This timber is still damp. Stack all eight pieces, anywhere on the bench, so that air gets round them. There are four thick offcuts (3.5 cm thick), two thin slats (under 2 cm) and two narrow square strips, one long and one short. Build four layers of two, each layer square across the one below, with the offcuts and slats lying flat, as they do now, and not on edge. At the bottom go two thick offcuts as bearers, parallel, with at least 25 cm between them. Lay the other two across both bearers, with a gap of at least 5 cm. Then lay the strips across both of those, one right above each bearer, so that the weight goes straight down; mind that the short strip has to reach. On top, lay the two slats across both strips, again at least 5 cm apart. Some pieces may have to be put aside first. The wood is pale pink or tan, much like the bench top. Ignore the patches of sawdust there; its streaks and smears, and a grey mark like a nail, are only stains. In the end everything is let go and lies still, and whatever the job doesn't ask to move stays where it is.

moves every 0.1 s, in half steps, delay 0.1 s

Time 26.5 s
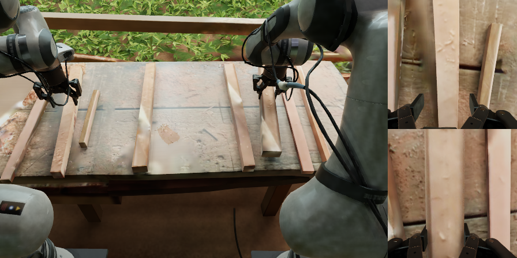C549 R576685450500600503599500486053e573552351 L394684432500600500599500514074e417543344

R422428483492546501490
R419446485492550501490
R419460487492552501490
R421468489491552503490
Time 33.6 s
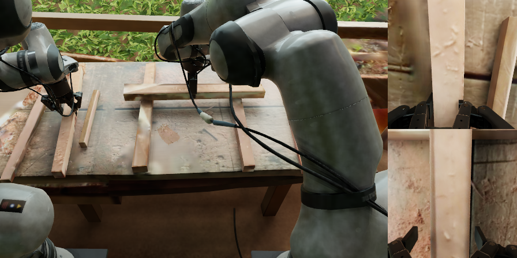C549 R507689457500600500504500400088e539568355 L393698433500600500599500514039e416550352

R503496496 L502496498
R503496496 L502496498
R503496496 L502496498
R501496496 L502496498
R501478496 L502480498
R501458494 L502462498
R509428493498498500500 L504430499
R520404491498494500500 L509398497
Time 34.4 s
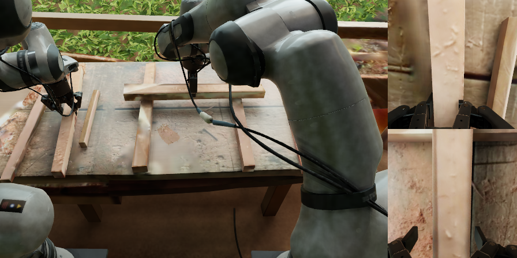C549 R507686458500600500504500400088e540566354 L393697434500600501599500514039e416549350

R540402488498486500500 L524374490498510500490
R557408485500480500500 L538360480496516501490
R578432478500472500464 L555370472496524501490
R594454473498468500464 L567388464495530503490
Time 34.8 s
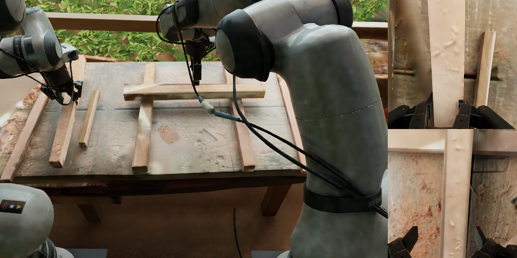C549 R511671459499600501511501401085e543560351 L398683437502600502600498508039e417545345

R602474468498464498466 L576416456495534503490
R604486468498462498476 L583434453495538503490
R602496468498460498486 L587450451495540503490
R598500469500460498495 L587458453495542503490
